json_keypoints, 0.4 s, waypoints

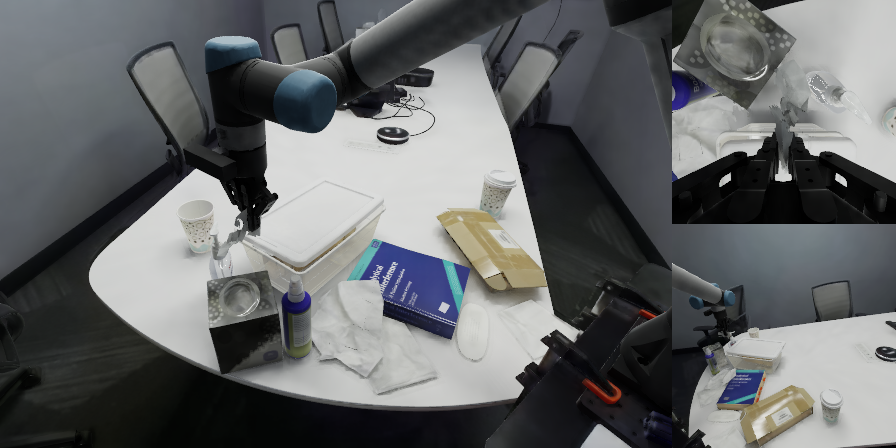R 613 322 218, 2 0 -100, 97 24 2, 7. Camera 87 563 619, 62 -53 -59, -63 -77 3
{"arm": {"points": [610.5, 321.2, 337.8, 599.6, 318.2, 217.6, 626.2, 324.9, 218.1]}}

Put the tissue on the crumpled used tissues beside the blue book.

{"arm": {"points": [610.3, 321.3, 344.7, 603.6, 319.4, 224.5, 623.3, 324.4, 225.0]}}
